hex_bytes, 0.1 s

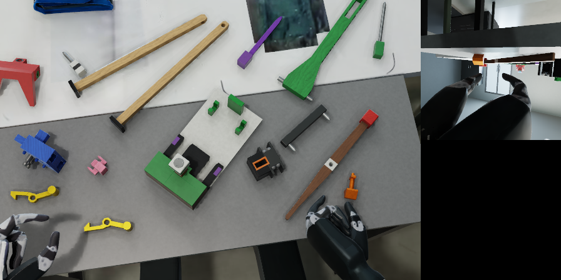R 214 979 166, 27 36 89, -96 6 27, 34, tips 20 91 173, 21 143 190, 2 93 123, -16 98 125, -34 101 121. L -237 861 111, 83 7 56, -44 -54 72, 21, tips 12 93 168, 14 136 180, 20 94 118, 37 92 111, 53 94 119. Camera 1018, 0 96 27, 100 0 0

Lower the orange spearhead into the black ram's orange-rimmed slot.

81D7E47FC8307FF8088F2800800800800800800800800800800800800800800800800800800800800800B3B800800800800800800800800800800800800800800800
